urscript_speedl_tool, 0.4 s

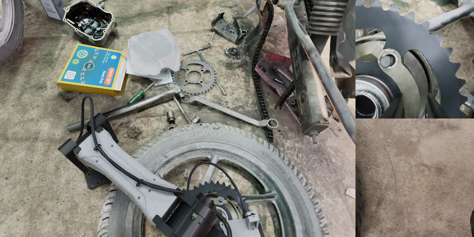R 305 470 -361, 42 88 21, 43 1 -90, 98. L 106 596 31, 41 91 4, 18 -4 -98, 22. Camera 771, 0 86 51, 100 0 0

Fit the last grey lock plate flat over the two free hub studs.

speedl(in_tool([0.000, 0.000, 0.000, 0.00, 0.00, 0.00]), a=5) # right
rq_move(0) # right
speedl(in_tool([0.010, -0.047, -0.123, 0.02, 0.09, 0.02]), a=5) # left
rq_move(107) # left
